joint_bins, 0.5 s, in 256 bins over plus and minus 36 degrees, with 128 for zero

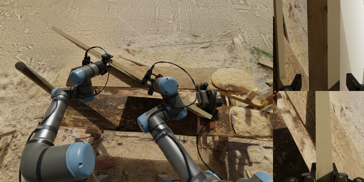R joints -60 -95 -99 -48 82 -33, 634 -139 310, 50 12 -86, 77 -52 38, 25. L joints -83 -117 -89 -13 59 -66, 816 134 306, 75 -42 -52, 43 -29 85, 74. Camera 224 -39 1081, 43 0 -90, -1 -100 0

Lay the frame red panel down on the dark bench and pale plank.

128 128 128 128 128 128 0 121 132 149 71 148 140 217
